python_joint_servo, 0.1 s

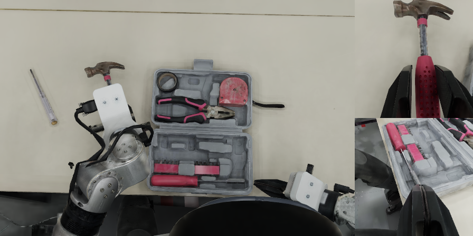R joints -34 -81 96 -9 40 -39 11, 154 -97 51, 27 85 -45, 95 -31 -1, 0. L joints -7 19 -11 -31 -62 47 71, 278 173 66, 69 33 -65, 40 -92 -4, 22. Camera 76 46 728, 27 2 -96, 7 -100 0
right.servo_j([-0.600, -1.422, 1.668, -0.150, 0.692, -0.682, 0.192])
right.gripper.move(0.000)
left.servo_j([-0.123, 0.330, -0.195, -0.538, -1.081, 0.825, 1.244])
left.gripper.move(0.022)

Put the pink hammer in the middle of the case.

left.servo_j([-0.078, 0.442, -0.216, -0.618, -1.122, 0.869, 1.080])
left.gripper.move(0.000)
